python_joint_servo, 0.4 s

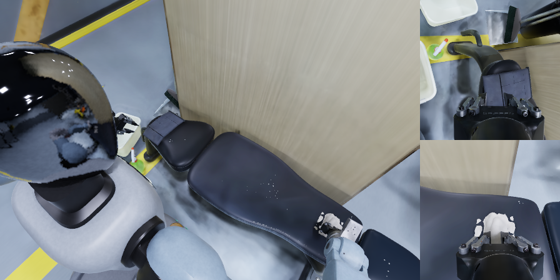R joints -11 3 -52 92 89 -18 3, 479 -531 17, 60 2 -80, 3 -100 0, 20. L joints 107 -45 -68 -133 -144 -1 -59, 329 378 90, 57 -7 -82, 81 -15 57, 35. Camera -4 -303 964, 46 34 -82, 60 -80 0
right.servo_j([-0.184, 0.045, -0.911, 1.599, 1.555, -0.312, 0.060])
right.gripper.move(0.020)
left.servo_j([1.863, -0.791, -1.181, -2.323, -2.517, -0.013, -1.038])
left.gripper.move(0.035)

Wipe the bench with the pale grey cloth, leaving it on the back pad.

right.servo_j([-0.221, -0.072, -0.948, 1.755, 1.578, -0.265, 0.106])
right.gripper.move(0.000)
